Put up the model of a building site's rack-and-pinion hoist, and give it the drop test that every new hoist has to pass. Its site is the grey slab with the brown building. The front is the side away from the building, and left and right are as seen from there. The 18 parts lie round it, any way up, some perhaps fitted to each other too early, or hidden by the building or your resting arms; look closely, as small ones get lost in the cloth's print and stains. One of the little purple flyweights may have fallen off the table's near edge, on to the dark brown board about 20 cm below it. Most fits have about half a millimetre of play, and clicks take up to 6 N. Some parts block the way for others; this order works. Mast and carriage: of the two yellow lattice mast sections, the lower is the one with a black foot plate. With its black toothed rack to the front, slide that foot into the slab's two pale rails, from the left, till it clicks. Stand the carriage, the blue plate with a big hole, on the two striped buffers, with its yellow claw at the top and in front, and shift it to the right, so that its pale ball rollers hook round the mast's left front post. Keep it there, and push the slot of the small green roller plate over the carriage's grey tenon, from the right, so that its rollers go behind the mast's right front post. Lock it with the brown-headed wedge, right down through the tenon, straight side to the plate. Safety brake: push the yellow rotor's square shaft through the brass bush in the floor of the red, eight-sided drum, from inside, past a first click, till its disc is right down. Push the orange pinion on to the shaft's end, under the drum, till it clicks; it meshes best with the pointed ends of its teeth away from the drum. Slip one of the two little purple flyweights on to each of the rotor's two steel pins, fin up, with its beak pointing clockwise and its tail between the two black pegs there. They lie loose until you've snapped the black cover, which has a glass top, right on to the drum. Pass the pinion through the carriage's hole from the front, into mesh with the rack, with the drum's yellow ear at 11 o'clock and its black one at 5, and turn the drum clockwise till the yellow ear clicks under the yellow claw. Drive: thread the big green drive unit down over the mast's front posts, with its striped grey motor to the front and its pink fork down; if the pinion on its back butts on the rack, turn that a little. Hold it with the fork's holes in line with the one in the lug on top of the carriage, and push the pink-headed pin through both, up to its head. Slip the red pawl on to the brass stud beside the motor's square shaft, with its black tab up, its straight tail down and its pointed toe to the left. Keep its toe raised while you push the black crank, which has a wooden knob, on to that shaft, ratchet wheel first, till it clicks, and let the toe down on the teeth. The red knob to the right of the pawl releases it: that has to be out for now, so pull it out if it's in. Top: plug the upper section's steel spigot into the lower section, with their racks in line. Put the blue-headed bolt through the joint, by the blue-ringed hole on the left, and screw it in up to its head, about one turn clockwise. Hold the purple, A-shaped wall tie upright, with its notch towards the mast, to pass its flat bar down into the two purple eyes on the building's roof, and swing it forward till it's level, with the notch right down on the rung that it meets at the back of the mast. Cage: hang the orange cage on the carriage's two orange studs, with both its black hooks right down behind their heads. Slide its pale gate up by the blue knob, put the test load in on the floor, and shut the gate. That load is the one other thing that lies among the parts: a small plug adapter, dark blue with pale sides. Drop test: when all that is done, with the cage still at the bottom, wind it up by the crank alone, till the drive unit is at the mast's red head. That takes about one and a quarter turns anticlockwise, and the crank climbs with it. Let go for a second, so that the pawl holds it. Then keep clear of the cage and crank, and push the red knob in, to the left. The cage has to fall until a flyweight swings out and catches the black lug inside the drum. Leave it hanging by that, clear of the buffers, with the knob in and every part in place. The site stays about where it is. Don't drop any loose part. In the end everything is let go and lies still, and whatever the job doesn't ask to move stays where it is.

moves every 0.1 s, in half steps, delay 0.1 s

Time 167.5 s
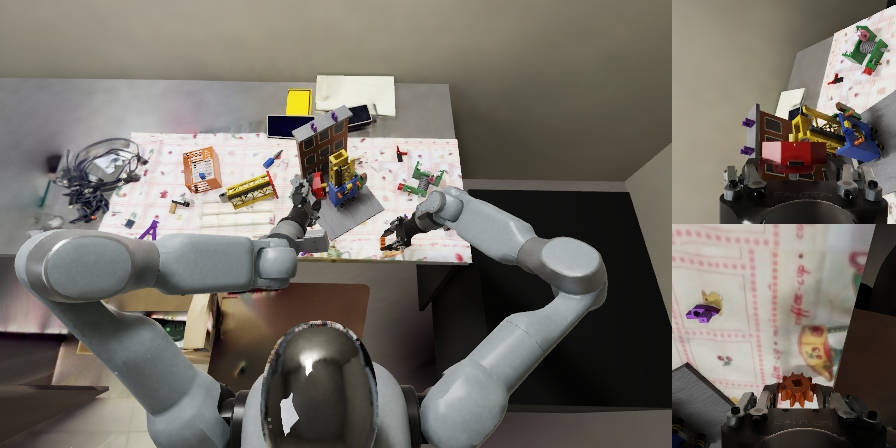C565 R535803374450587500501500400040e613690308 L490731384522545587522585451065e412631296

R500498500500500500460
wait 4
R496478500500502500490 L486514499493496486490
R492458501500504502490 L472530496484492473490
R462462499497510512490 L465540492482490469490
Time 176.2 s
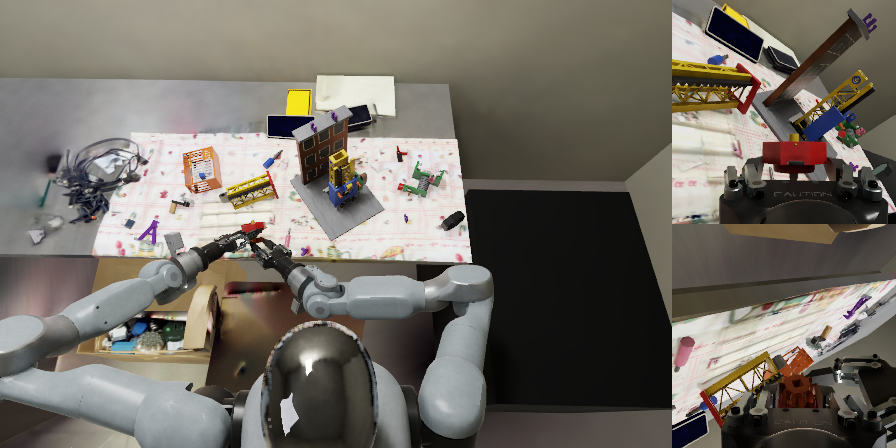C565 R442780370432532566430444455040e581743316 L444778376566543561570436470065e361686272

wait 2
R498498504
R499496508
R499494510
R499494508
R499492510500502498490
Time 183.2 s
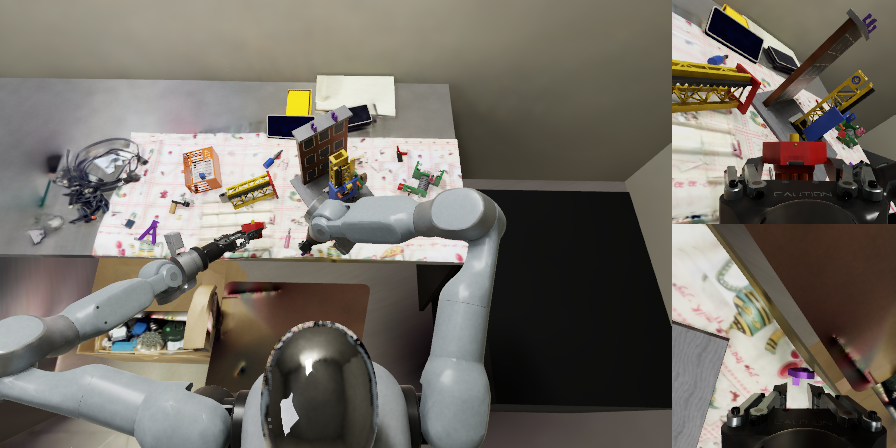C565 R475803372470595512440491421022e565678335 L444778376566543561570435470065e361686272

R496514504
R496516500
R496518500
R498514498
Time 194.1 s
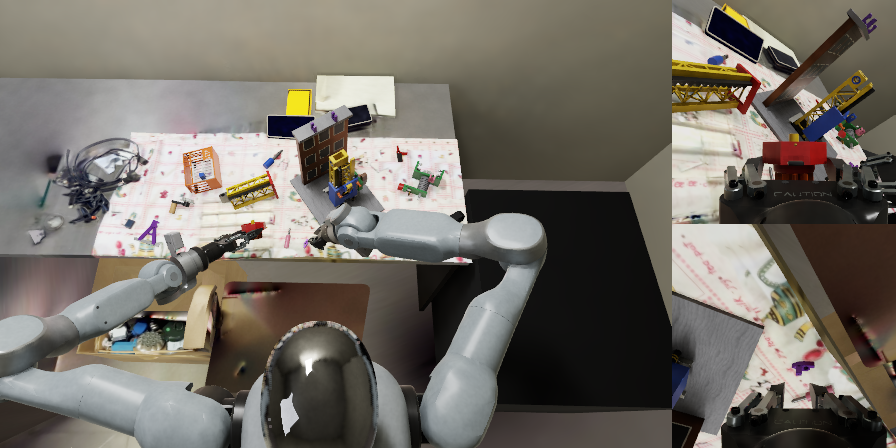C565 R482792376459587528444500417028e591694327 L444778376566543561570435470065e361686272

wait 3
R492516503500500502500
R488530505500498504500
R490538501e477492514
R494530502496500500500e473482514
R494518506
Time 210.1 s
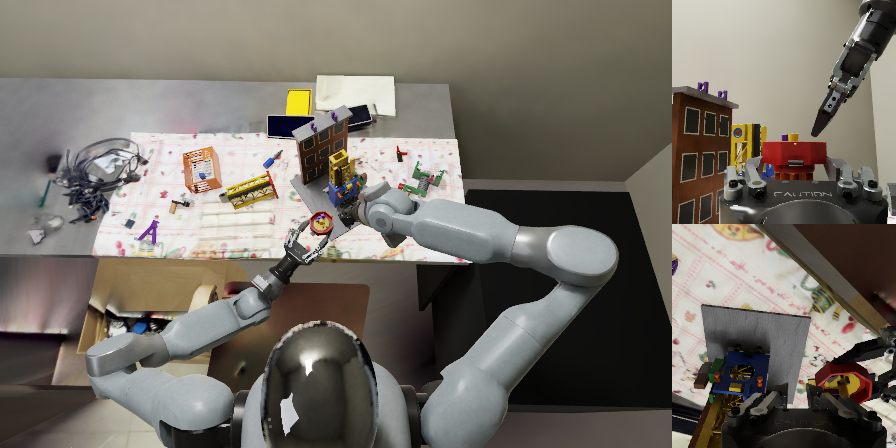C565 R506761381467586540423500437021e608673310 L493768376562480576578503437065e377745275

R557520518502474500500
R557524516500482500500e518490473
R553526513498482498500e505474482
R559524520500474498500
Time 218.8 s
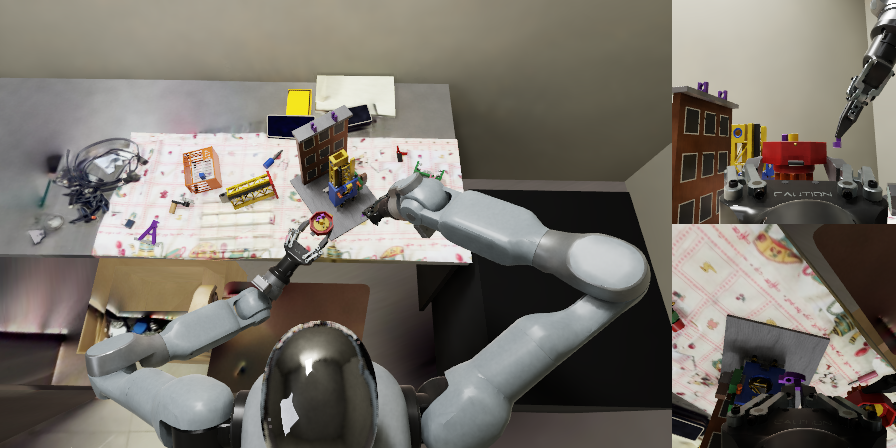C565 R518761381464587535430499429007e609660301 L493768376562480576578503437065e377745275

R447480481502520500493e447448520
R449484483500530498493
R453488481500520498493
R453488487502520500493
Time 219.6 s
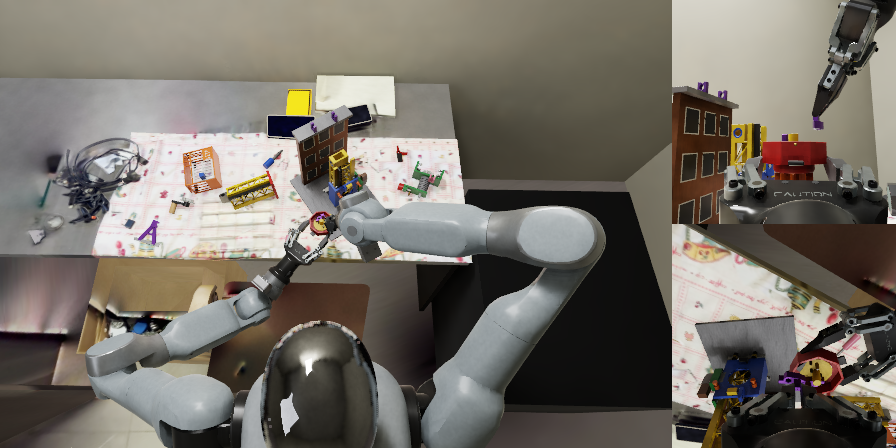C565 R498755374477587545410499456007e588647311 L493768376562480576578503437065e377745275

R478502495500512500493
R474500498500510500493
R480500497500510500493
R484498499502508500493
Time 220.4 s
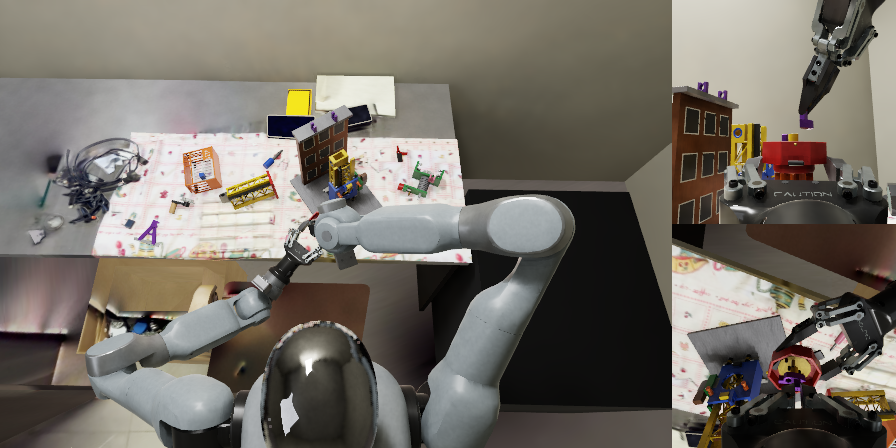C565 R491756372484587547405499468007e577646316 L493768376562480576578503437065e377745275

R494500502
hold
hold
hold
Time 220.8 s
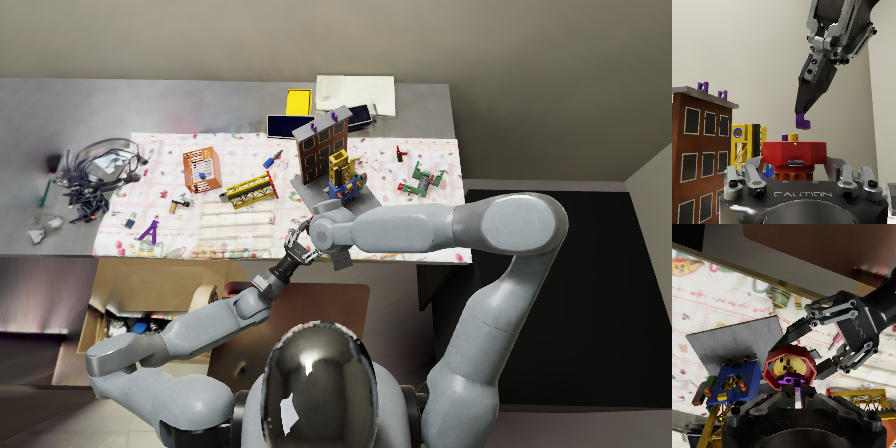C565 R489756372485587547405499470007e575646317 L493768376562480576578503437065e377745275

R500504502
R500510502502500502493
R502516502
R504520498500498502493
R504512498
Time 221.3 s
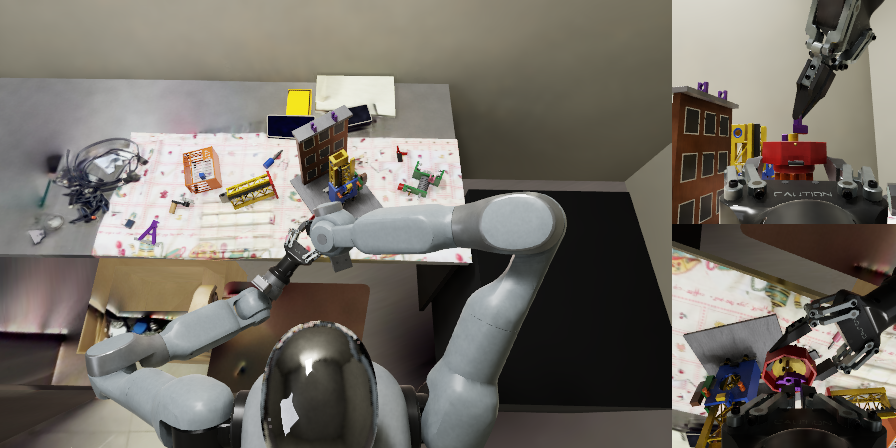C565 R489758373484586548405499470007e575646317 L493768376562480576578503437065e377745275

R504506498
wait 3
R504502500
R506502500
R504506500
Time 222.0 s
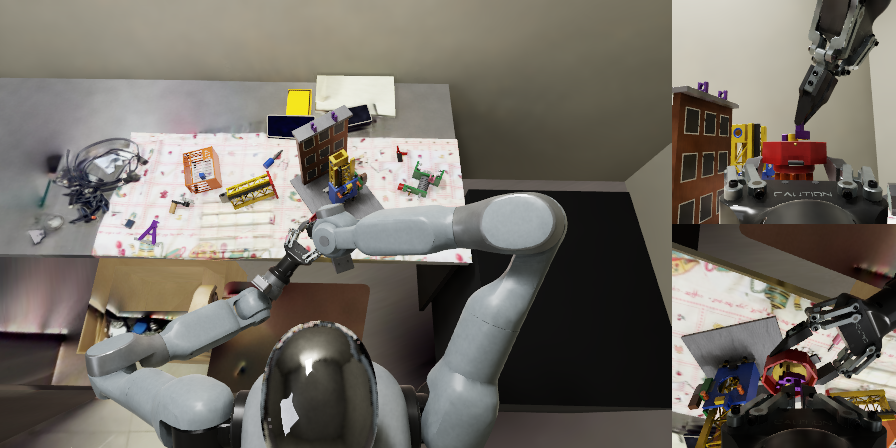C565 R490759372483586548405498469007e576647318 L493768376562480576578503437065e377745275

R502510500
R502512498
R500512498
R500514498
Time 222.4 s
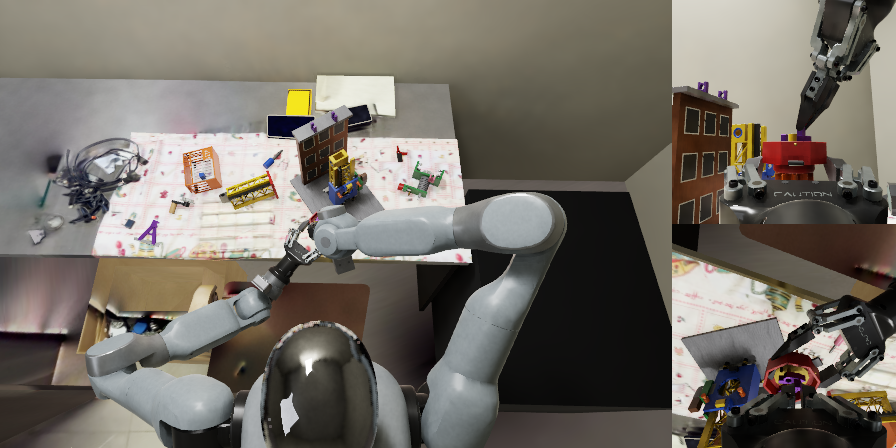C565 R490760372483586548405498470007e576648318 L493768376562480576578503437065e377745275

R500514500
R500508500
Re504508504
Re504508504
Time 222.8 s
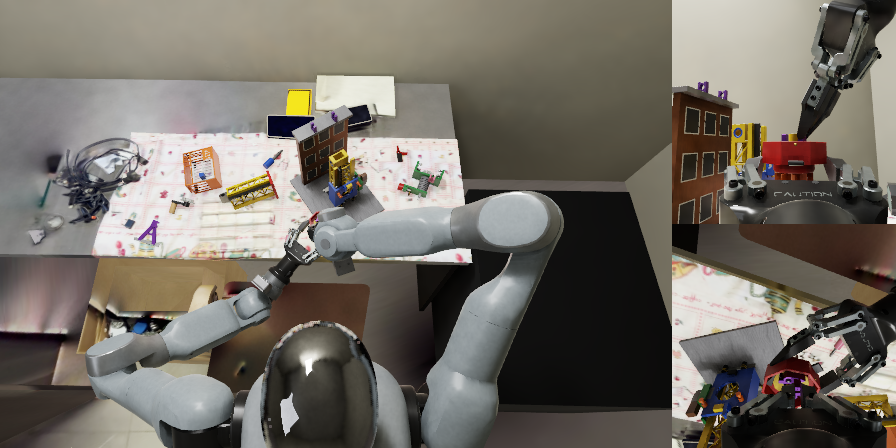C565 R490762372483586548405498469007e576649319 L493768376562480576578503437065e377745275

hold
hold
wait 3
R500500502500500500514
R498498502502500500507
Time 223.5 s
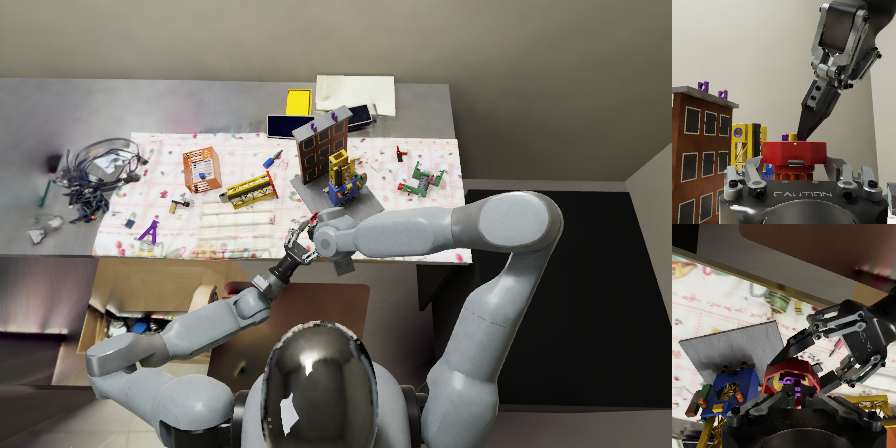C565 R490762372483586548405498469008e576650319 L493768376562480576578503437065e377745275

hold
hold
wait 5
R503482490
R507466482
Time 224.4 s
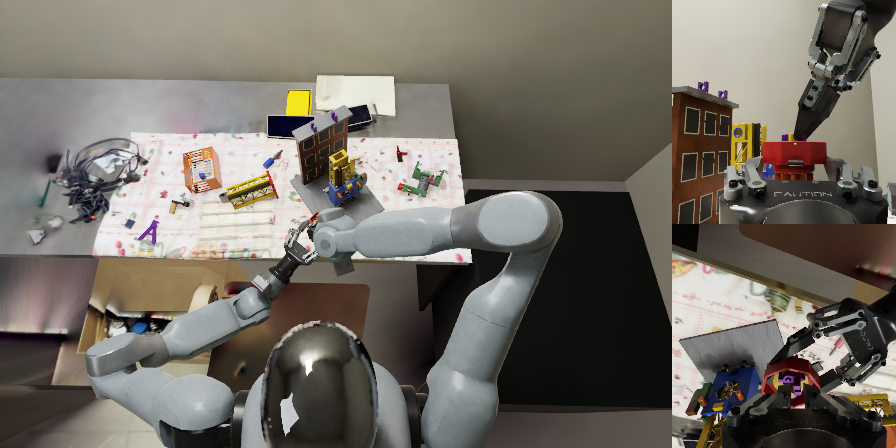C565 R490762372483586549405499469014e576649319 L493768376562480576578503437065e377745275

R505472488
R502490496
hold
hold
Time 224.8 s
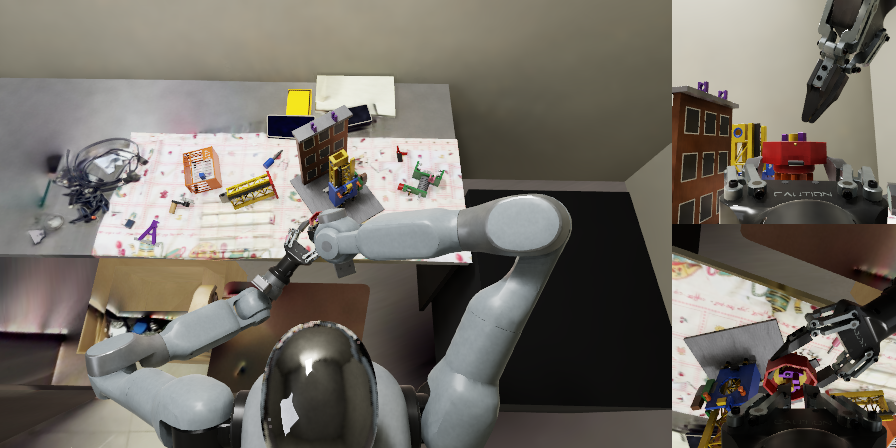C565 R490758370483585549405499469014e578647317 L493768376562480576578503437065e377745275

hold
R532498500497500492540
R562498500497500484540
R576498503497502482540
R548500501497502488538
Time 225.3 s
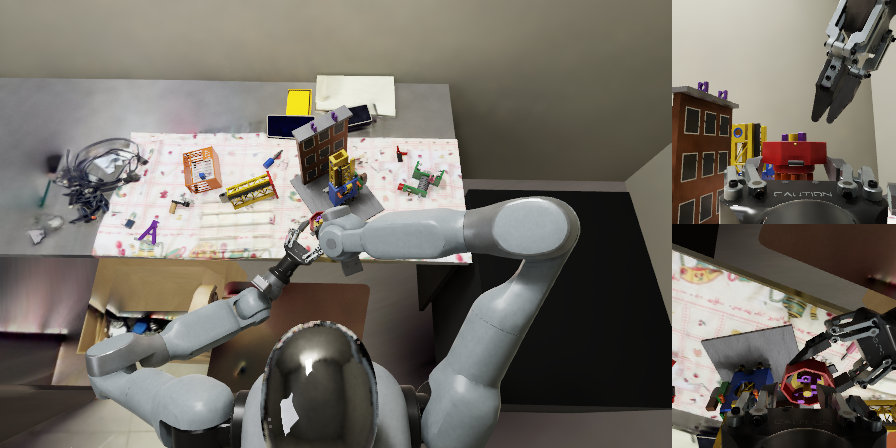C565 R498758370489587547405505469050e580646315 L493768376562480576578503437065e377745275

R548504505497502488526
R565510506497500482514
R577510511499502480500
R547506507499502490500e516506495
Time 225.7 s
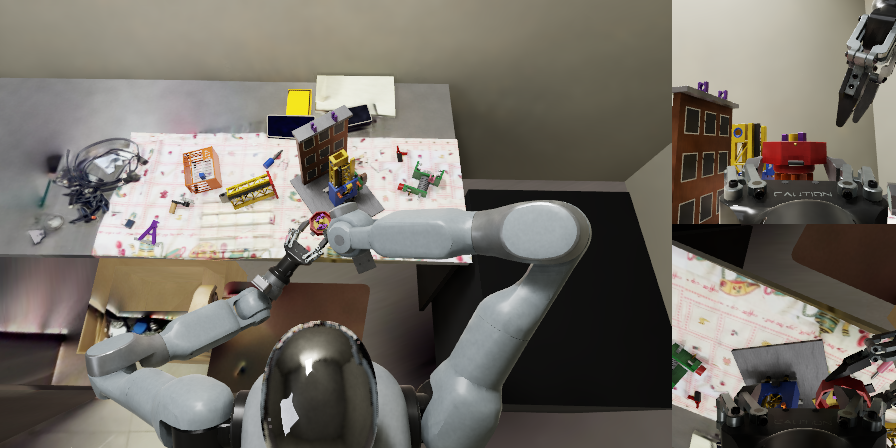C565 R510759370499589546406515469081e582644312 L493768376562480576578503437065e377745275

R545510509497502488500e514510499
R559518510497500484500
R571522513497500482500
R549516507497502488500
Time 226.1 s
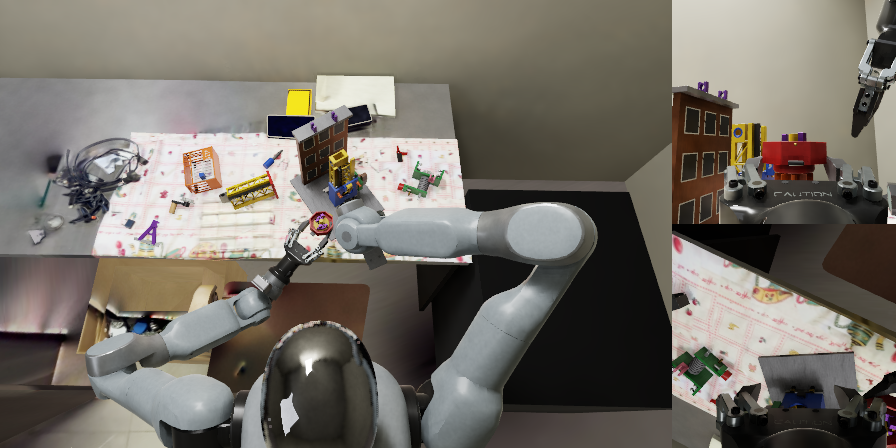C565 R520761372508589545408524468081e584645312 L493768376562480576578503437065e377745275

R545518511497502488500
R559524514497502482500
R571530515497502480500
R543520509497500488500
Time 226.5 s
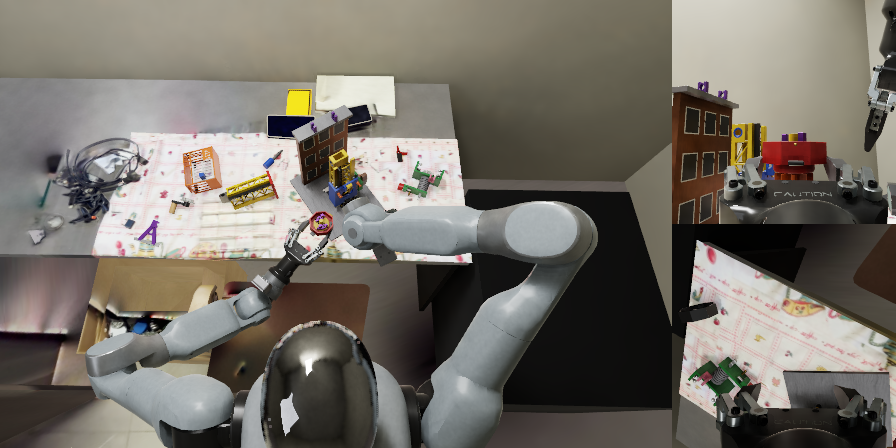C565 R531764375518588543411534469081e584646312 L493768376562480576578503437065e377745275

R543522509497502488500
R557528516497502484500
R569536517495502480500
R545522511497500488500
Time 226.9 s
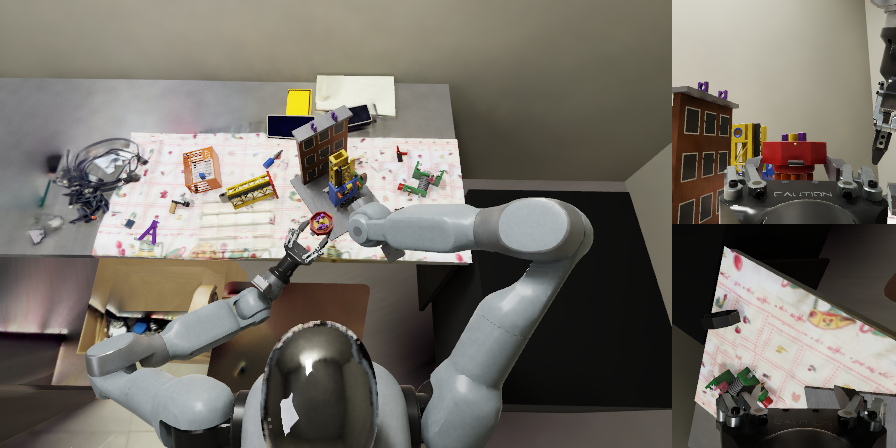C565 R542769377527587541415542468081e583648314 L493768376562480576578503437065e377745275

R541522511497500488500e499514512
R555530514497502484500
R567538518497502482500
R543524511497500490500
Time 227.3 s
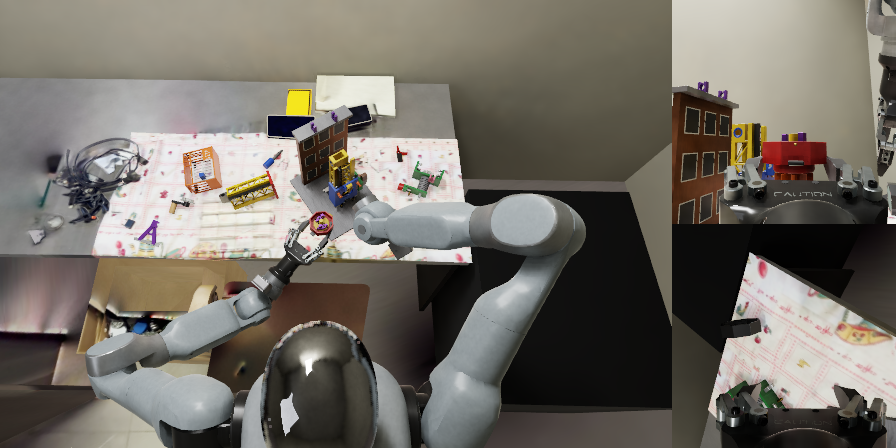C565 R551774380536584540420550468081e582651317 L493768376562480576578503437065e377745275

R543524511497502490500
R555530516497502484500e479512517
R567538516495502480500e473514522
R543524511497500488500
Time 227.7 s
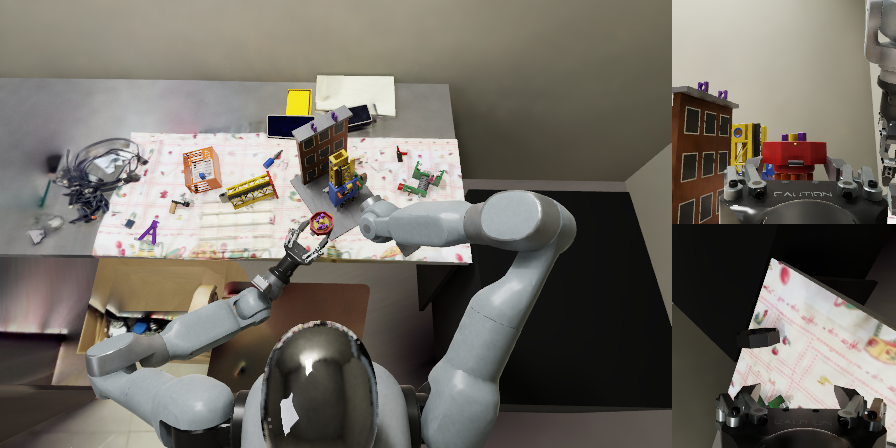C565 R561779383544581538425557467081e580654320 L493768376562480576578503437065e377745275

R543524511497500490500
R555530514497500486500
R563534514497502484500e475520520
R543524509497502490500e475508514
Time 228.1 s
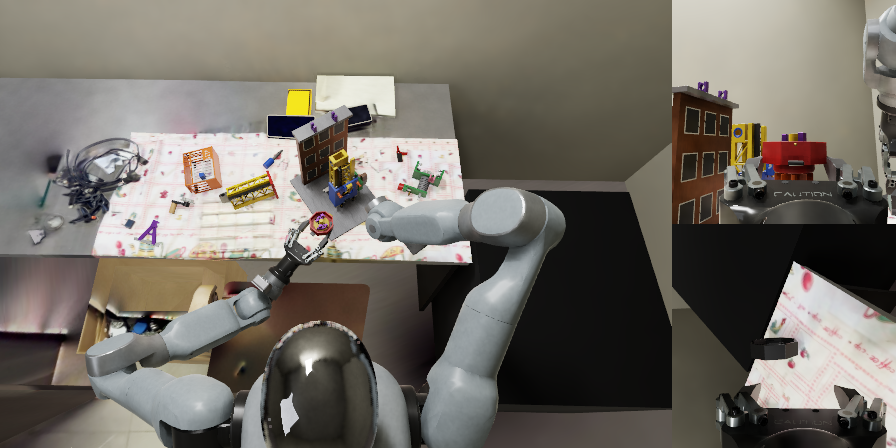C565 R571784386551577537430563466081e578657323 L493768376562480576578503437065e377745275

R537516510499500490500
R537516510499500490500
R534518506497502492500
R528512506498502494500
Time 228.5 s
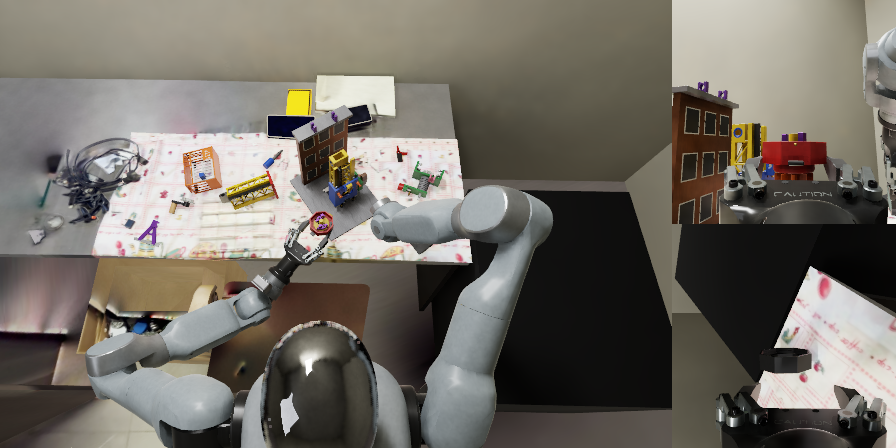C565 R578788388557574536434567465081e574659325 L493768376562480576578503437065e377745275

R522510505498500494500
R518510503
R516510503500500496500
R518510503e484504507
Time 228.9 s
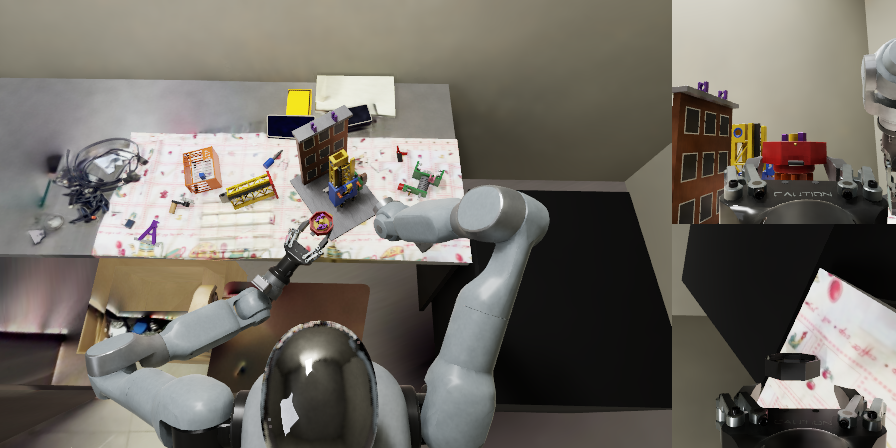C565 R582789389559572536437569465081e574661327 L493768376562480576578503437065e377745275

R518510503500500496500e482504507
R516506503500500494500
R510504503
R506504500
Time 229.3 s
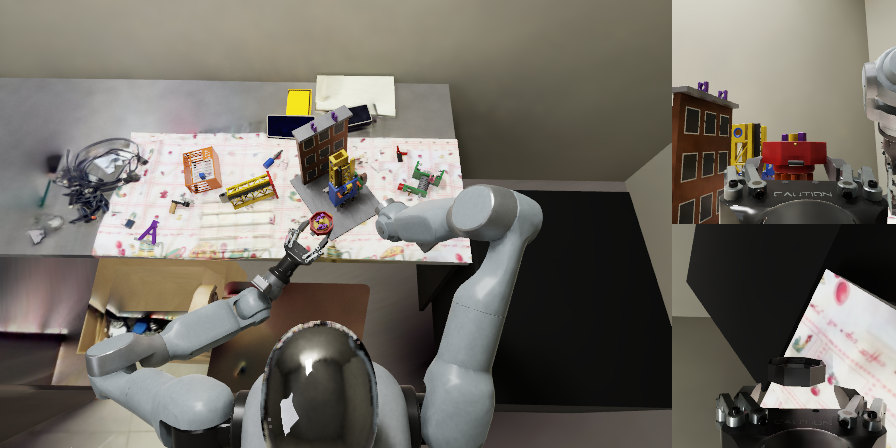C565 R585790390561571536438570465081e572662327 L493768376562480576578503437065e377745275

R504502500
R504502498
R504502498
R504502500
R504502500
R504502498
R504502498
R504502500
R504502500
R504502498
R504502498
R516516503
R527526508498502500500
R530530506
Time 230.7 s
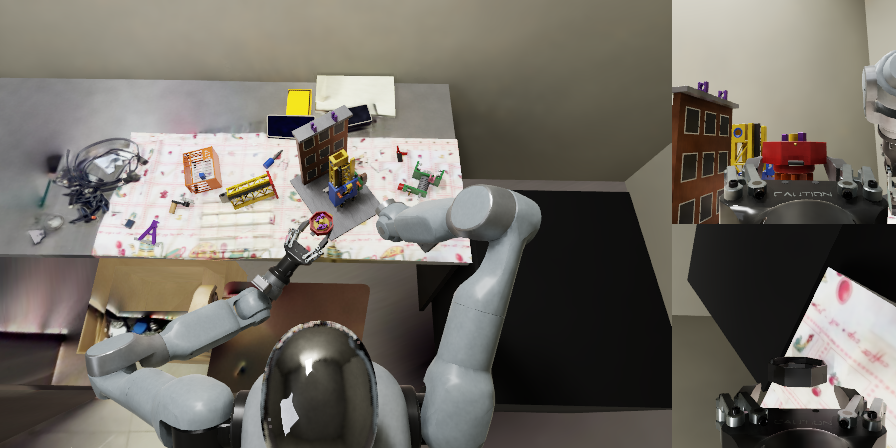C565 R586792391561571536439571465081e572663328 L493768376562480576578503437065e377745275

R522520507
R518518503
R516516505
R516516503
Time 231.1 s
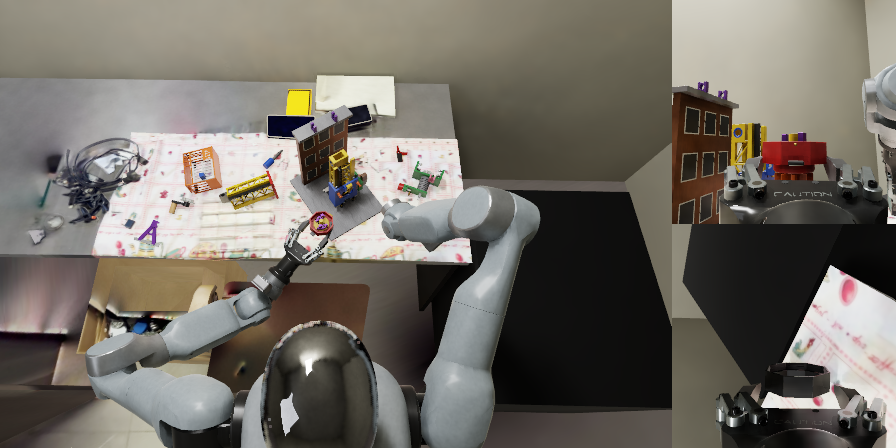C565 R590796392561571535438570465081e573666329 L493768376562480576578503437065e377745275

R514514503
R514514503e492506505
R514512505e490506505
R510508503
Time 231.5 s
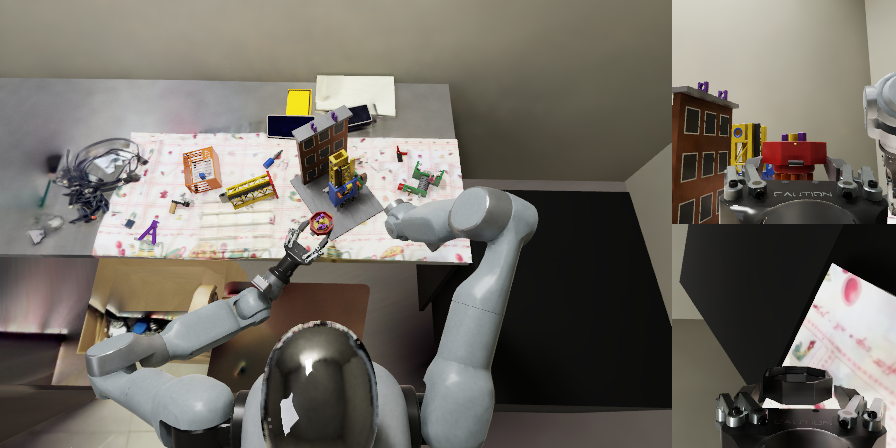C565 R592798393561571535438570465081e573668330 L493768376562480576578503437065e377745275

R506506502
R502504500
hold
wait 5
R500500500500500500460
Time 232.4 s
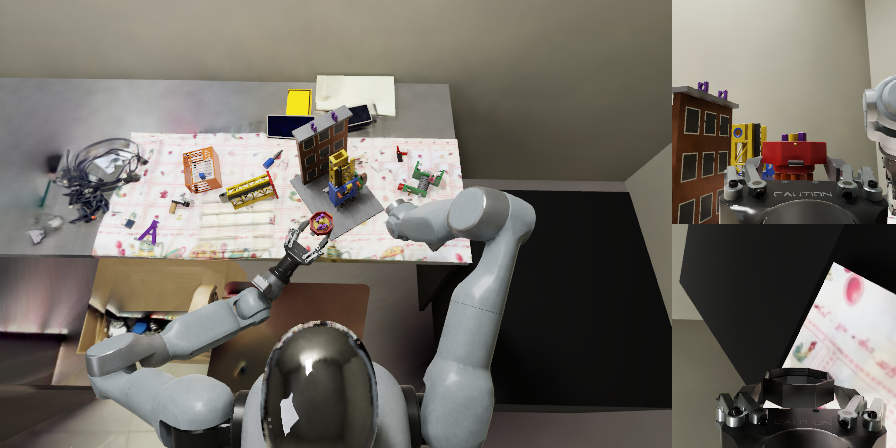C565 R593799394561571535438570465081e572668330 L493768376562480576578503437065e377745275

R500500500500500500460
R500500500500500500460
R500500500500500500460
R500500500500500500460
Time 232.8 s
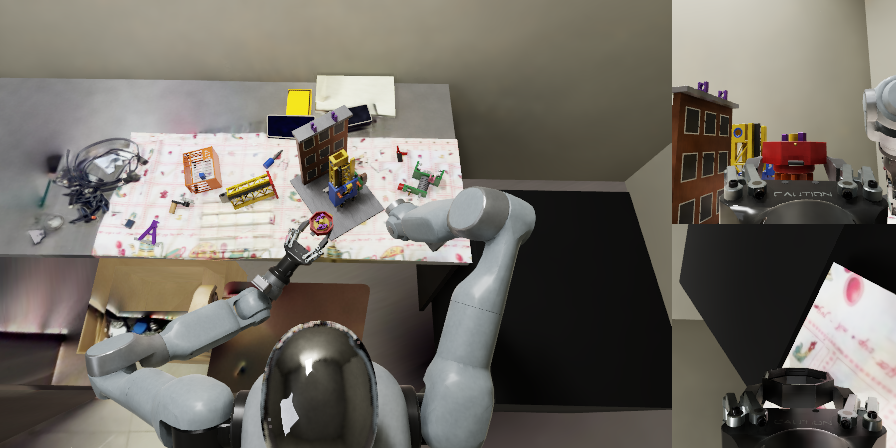C565 R593799394561571535438570465072e572668330 L493768376562480576578503437065e377745275

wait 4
R498480498498500502490
R494458498498498504490
R476452498499492516490
R457464489496484528490
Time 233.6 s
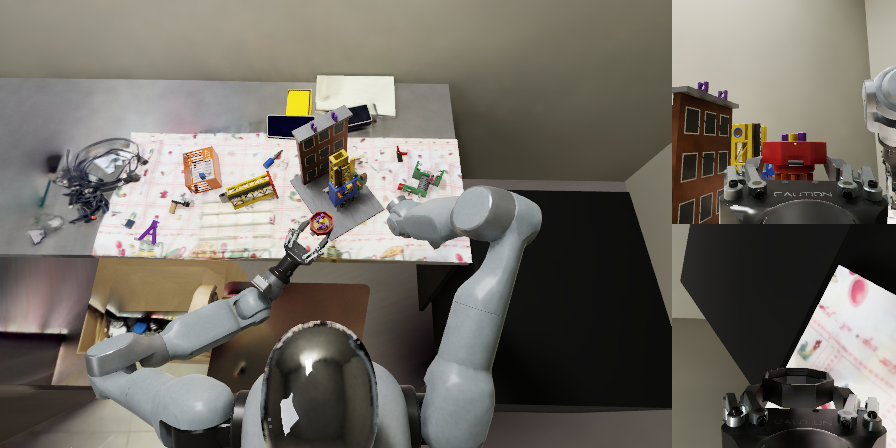C565 R591795393558573535436568463072e574663327 L493768376562480576578503437065e377745275

R449468483494484534490
R447466485496484536490e538440445
R447464489498484536490e532444446
R455464487498486532490
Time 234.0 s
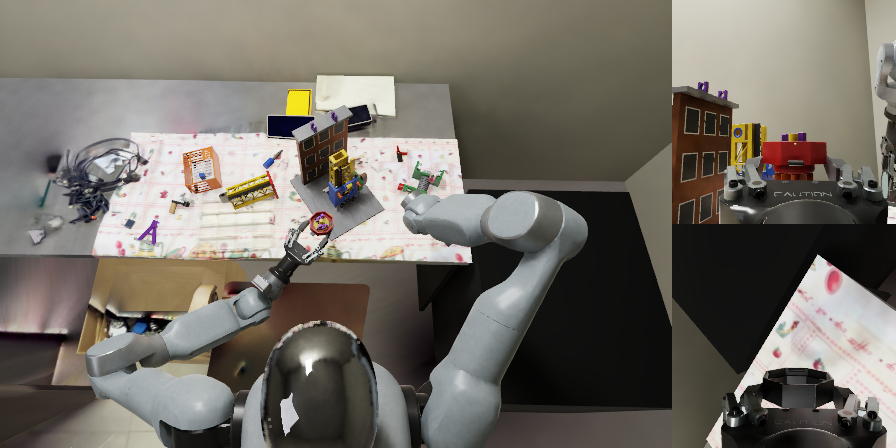C565 R580789391533586538427549452072e585652317 L493768376562480576578503437065e377745275

R457468487498488534490
R453468489500490536490
R455468491502492536490
R453468491504490536490
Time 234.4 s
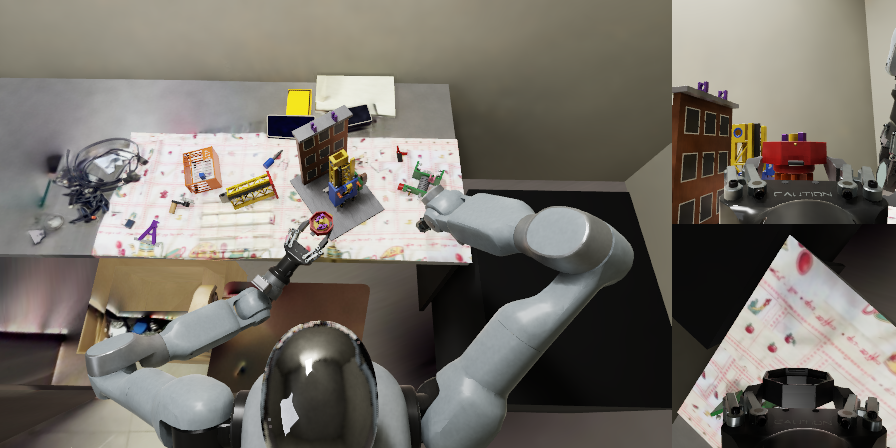C565 R570783388507592539422529445072e596648305 L493768376562480576578503437065e377745275

R455470491505492538490
R455470491505492538490
R457470493508494536490
R455470493508494538490
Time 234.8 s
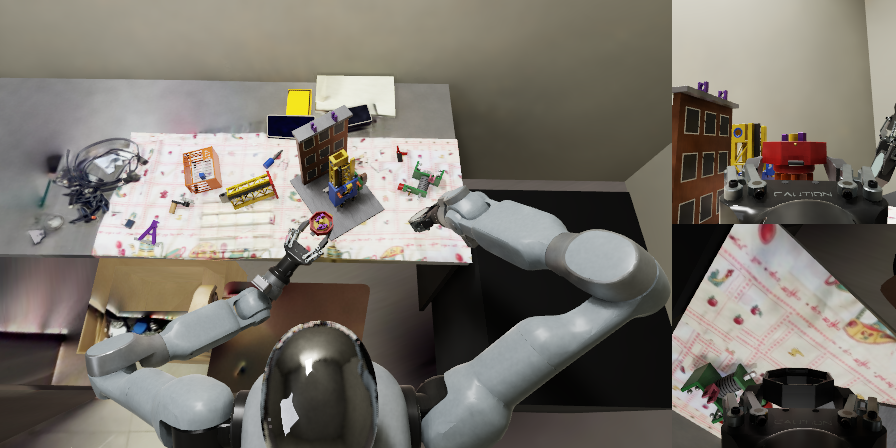C565 R561777386479589541421509440072e607650295 L493768376562480576578503437065e377745275

R453470489510494537490
R457470493512496535490
R453472491512496535490
R455472493514498535490
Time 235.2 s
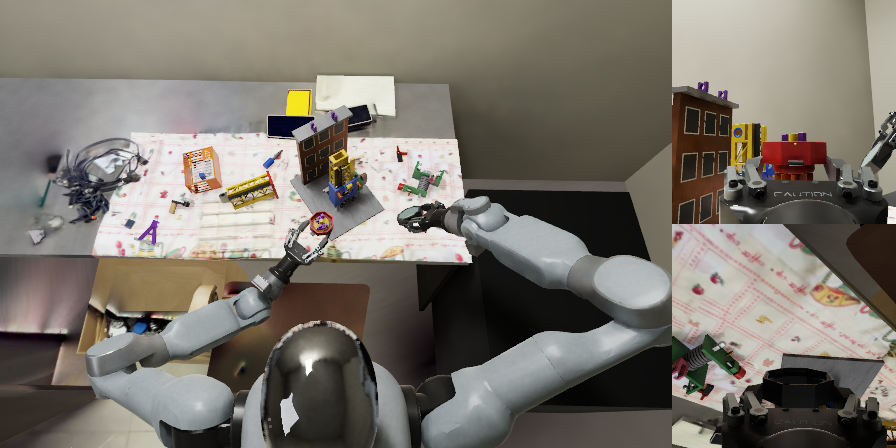C565 R551771385455576547423493437072e617657286 L493768376562480576578503437065e377745275

R453474491516498535490
R451476489518498533490
R449474489520498531490
R447474489522496531490
